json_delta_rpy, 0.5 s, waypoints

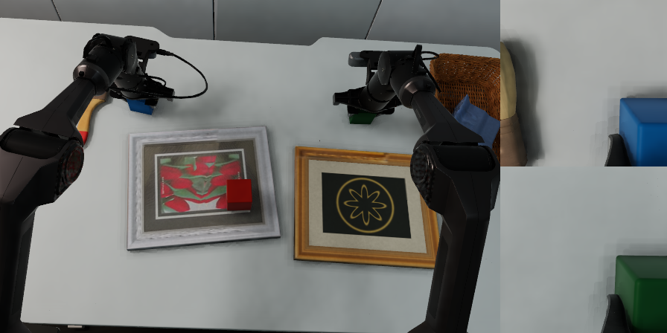R 530 -303 26, 19 -1 -98, 1 -100 1, 49. L 540 194 26, 19 -3 -98, -21 -98 -1, 50. Camera 3 1 852, 42 -5 -91, 0 -100 6

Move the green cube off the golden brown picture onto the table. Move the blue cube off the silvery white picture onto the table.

{"right": {"position": {"x": 0.4, "y": 4.8, "z": -0.3}, "rotation": {"roll": 0.4, "pitch": 0.0, "yaw": 0.3}, "grip": 0.06}, "left": {"position": {"x": 0.3, "y": -2.5, "z": -0.2}, "rotation": {"roll": 0.0, "pitch": -0.4, "yaw": -0.1}, "grip": 0.09}}
